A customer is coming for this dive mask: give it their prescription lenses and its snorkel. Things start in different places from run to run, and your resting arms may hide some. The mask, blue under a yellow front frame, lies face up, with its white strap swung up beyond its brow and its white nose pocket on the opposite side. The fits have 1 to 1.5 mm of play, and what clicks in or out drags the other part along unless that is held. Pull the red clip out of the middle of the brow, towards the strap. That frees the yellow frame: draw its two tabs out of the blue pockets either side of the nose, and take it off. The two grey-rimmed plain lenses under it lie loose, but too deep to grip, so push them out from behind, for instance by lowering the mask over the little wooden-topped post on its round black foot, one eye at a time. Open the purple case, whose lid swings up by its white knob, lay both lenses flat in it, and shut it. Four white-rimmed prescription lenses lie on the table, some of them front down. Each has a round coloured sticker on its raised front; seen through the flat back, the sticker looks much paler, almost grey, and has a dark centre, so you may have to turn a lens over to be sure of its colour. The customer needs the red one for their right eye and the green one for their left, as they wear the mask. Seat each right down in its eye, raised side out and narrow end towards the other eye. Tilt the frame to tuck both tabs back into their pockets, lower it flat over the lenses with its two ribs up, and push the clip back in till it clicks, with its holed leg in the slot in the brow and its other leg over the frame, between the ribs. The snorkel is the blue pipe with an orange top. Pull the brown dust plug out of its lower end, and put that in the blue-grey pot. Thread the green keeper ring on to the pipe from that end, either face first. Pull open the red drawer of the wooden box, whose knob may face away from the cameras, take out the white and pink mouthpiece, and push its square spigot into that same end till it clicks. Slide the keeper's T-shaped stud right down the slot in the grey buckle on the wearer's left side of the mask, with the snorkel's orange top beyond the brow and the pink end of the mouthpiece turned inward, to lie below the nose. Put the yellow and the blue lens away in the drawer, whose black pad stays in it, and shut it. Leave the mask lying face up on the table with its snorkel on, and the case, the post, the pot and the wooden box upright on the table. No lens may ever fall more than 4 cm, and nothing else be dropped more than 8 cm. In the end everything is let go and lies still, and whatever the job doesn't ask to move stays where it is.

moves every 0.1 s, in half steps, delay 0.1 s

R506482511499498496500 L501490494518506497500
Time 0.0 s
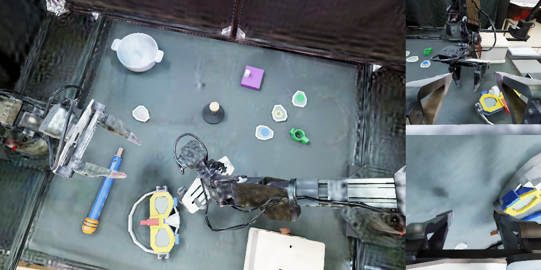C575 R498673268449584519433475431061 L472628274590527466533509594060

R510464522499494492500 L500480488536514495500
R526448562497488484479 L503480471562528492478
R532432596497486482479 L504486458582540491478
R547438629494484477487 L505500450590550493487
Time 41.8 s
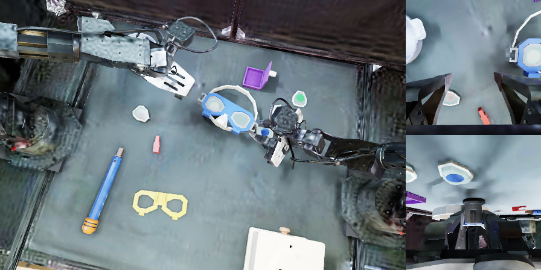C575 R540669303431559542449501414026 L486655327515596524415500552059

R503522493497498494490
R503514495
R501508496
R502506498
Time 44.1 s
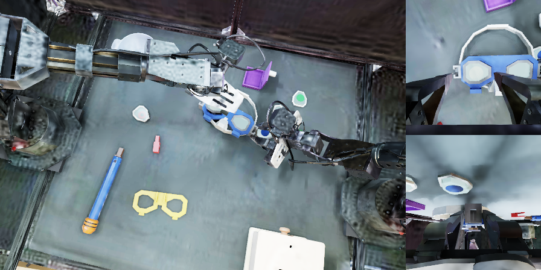C575 R541672302432561541449501414026 L514661319517596523416502554059

L511504494
L507496495
L507492495
L503494495
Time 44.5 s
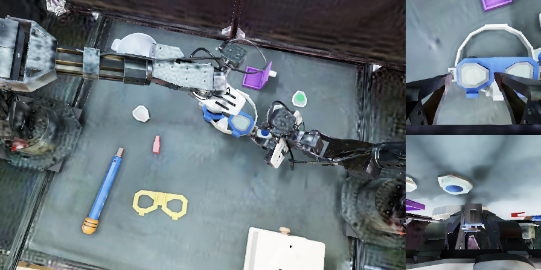C575 R541672302432561541449501414026 L515662319518596523416503554059

L501494496
L502496498
L500496498
L500496502
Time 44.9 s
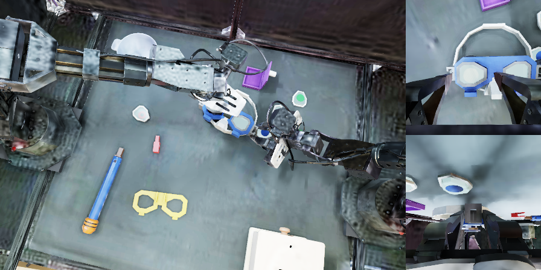C575 R541672302432561541449501414026 L515662318518596523416503554059

hold
L498508500
L498514500500502502500
L492526501501500506500
L490536500500500510500
L490532502500500508500
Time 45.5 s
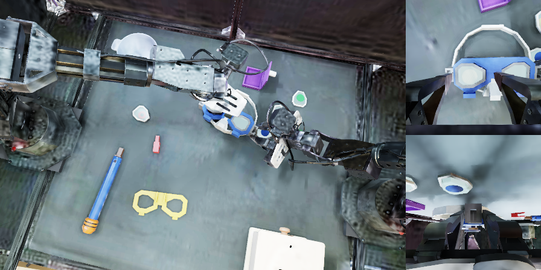C575 R541672302432561541449501414026 L516663318518595523416503554059

L492522500499500506500
L494514499
L492514501
L492514501
L492514500
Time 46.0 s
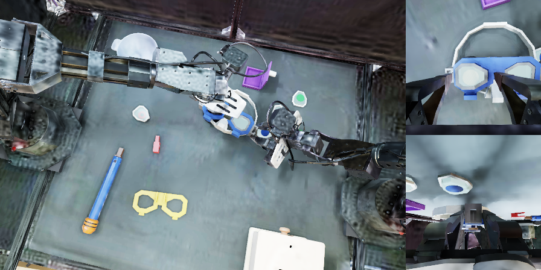C575 R541672302432561541449501414026 L515665318517596523416502554059

L494512499
L494510499
L494506499
L496504501
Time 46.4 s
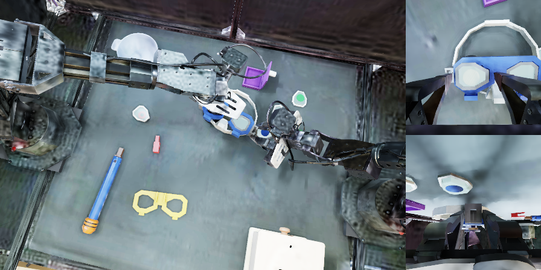C575 R541672302432561541449501414026 L515666318516596523416501554059

hold
hold
hold
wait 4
L502500500500500500460
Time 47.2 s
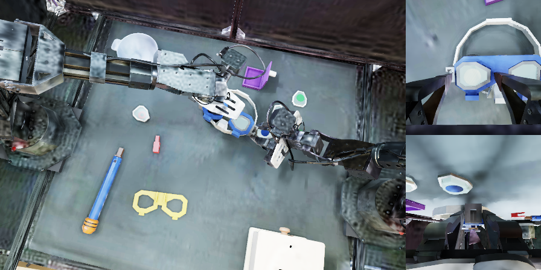C575 R541672302432561541449501414026 L515666318516596523416501554059

L500498500500500500460
L500500500500500500460
L500500500500500500460
L500500500500500500460
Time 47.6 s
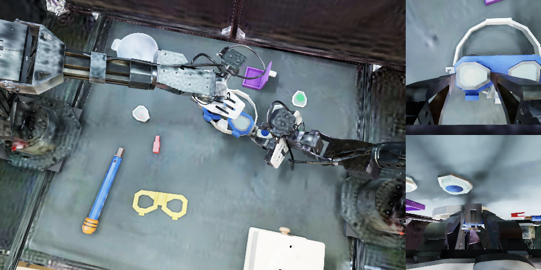C575 R541672302432561541449501414026 L515666318516596523416501554049

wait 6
L507482507502510500490
L512466512500520500490
L539456533500544498490
L561452555501562494490
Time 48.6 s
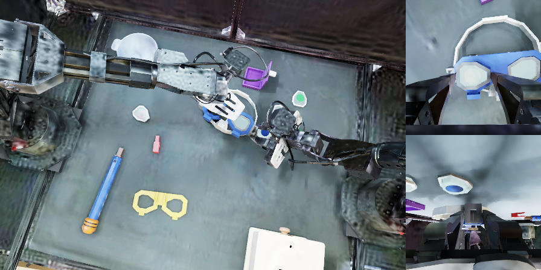C575 R541672302432561541449501414026 L515665319516596522423499563049

R498492500500500502490 L575466573500570492490
R496486503503500504490 L577482575499572494490
R494476503503502506490 L582494576499574494490
R493470503503502507490 L582502576499574494490
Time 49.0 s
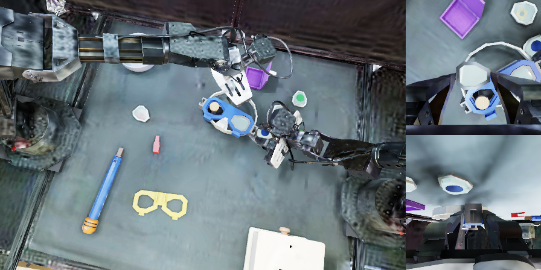C575 R541671302432560541449500414026 L528661332526596511467498594049

R493468503505500507490 L579512573497572493490
R491466504505498507490 L574520569497568494490
R492456501505498505490 L562524557497558494490
R494446501503500506490 L551526545497548494490
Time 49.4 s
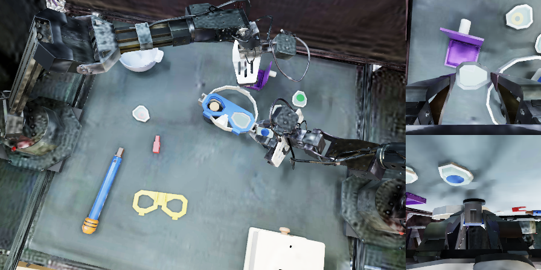C575 R541667302430558542449501414026 L540667344528596499512498599049

R472436515503500506490 L536526530497532494490
R450428528505500507490 L524520518499520494490
R428442540506500509490 L514504510499508494490
R419456546506498509490 L511490504499502494490
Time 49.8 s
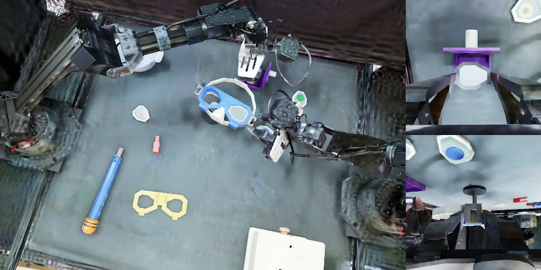C575 R535659306429556543448501415026 L544673347527596493528499596049

R422482541505498507490 L511482506499500492490
R432496537503500506490 L509482506499500492490
R450506526503500506490 L509482506499498494490
R463508519503498506490 L505486507
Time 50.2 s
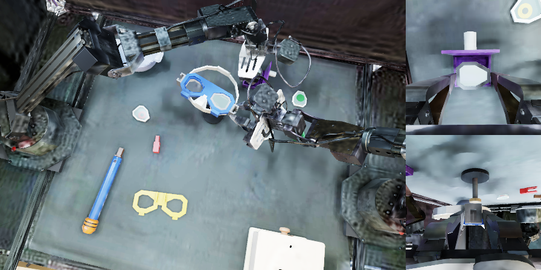C575 R524659313428554544448501415026 L544673347528596493529499596049

R475502509503498506490 L505486505
R485494505 L505488505
R489486504 L505490503
R491486504 L502494500
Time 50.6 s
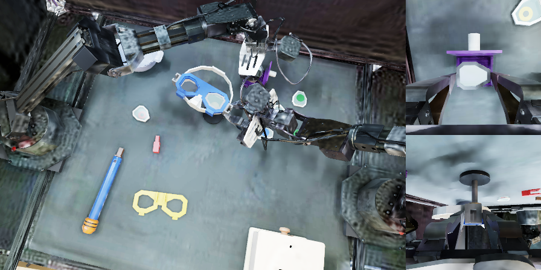C575 R523661313428554544449501414026 L545671348530595493528498596049

R491484504
R491484504
R492488501
R494492501
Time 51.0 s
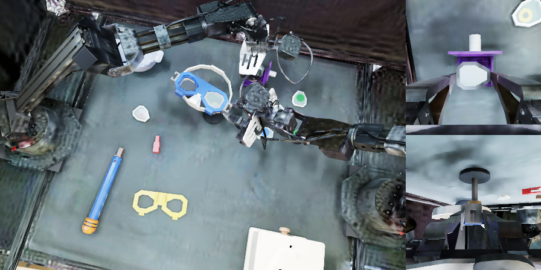C575 R522661314427553544449501414026 L545671348530595493528498596049

R496492501
R498496498
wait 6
R502510500500500498490 L500508498
R502524498497500494490 L500518498500500502490
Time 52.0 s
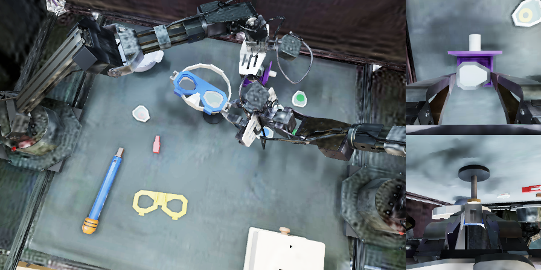C575 R521660314427552544449500414026 L545671348530595493528498596049

R504536497497500493490 L497526496499500504490
R503544495494500489490 L495534495499500506490
R505546495494500489490 L497536494497500507490
R506542497496500491490 L499536494497500507490
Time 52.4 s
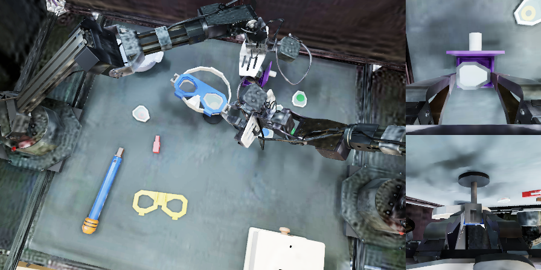C575 R522664313429556543448500414026 L545674348529596493527499596049

R506538497497500493490 L499528494
R506534497497500493490 L501518494
R506532497499500496490 L499512494
R506534497 L501510494
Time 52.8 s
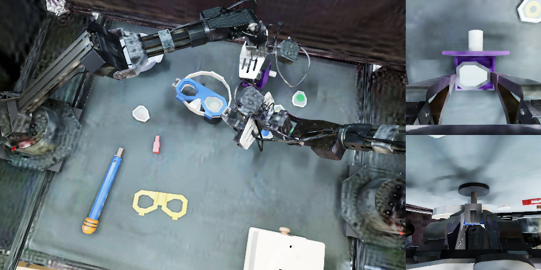C575 R522668313430558543448501415026 L545677348527596492527500596049

R505534495503500506490 L499508494
R509538494506500511490 L499508494
R513542491509500513490 L499508494
R513542491509500513490 L499508494
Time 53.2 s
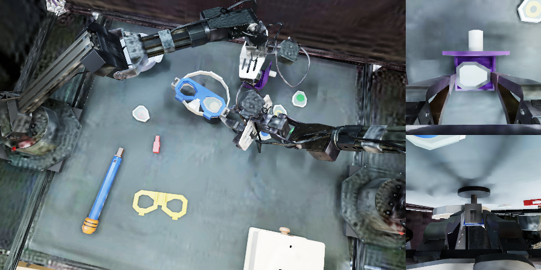C575 R521671314426550546448501415026 L545677348527596492527501596049

R515534491503500506490 L501504496
R515528491 L499504496
R515524491
R515524491
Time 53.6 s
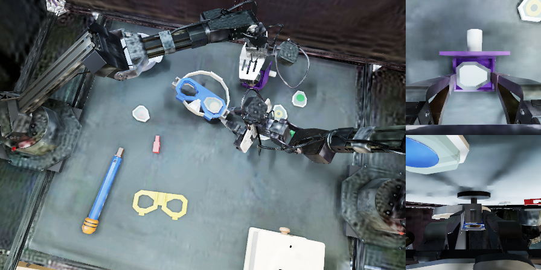C575 R521672314424545547448500415026 L545678347527596492527501596049

R515524491497498494490
R513522491
R511518496
R508510499
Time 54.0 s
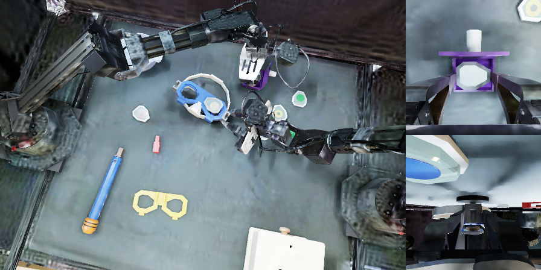C575 R522674312424547546449501414026 L545678347527596492527501596049

R504506501
hold
hold
hold
